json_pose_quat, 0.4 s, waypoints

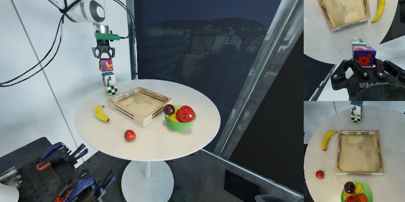R 646 306 229, -2 1 -100, -93 36 3, 63. Camera 155 -410 397, 72 48 -49, 57 -82 3
{"arm": {"position": [0.646, 0.306, 0.229], "rotation": [0.006, 0.567, -0.824, -0.012], "gripper": 0.063}}

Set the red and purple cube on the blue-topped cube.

{"arm": {"position": [0.654, 0.305, 0.227], "rotation": [0.003, 0.554, -0.832, 0.003], "gripper": 0.022}}
